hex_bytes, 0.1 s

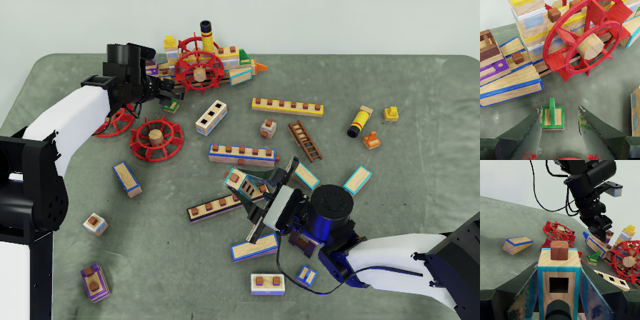R -4 559 341, -83 7 56, 50 -37 78, 31. L -186 612 639, 25 65 71, 94 1 -34, 32. Camera 715, 0 82 57, 100 0 0

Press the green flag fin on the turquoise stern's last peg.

800800800800800800FFF7957FA8878098007FEA3B
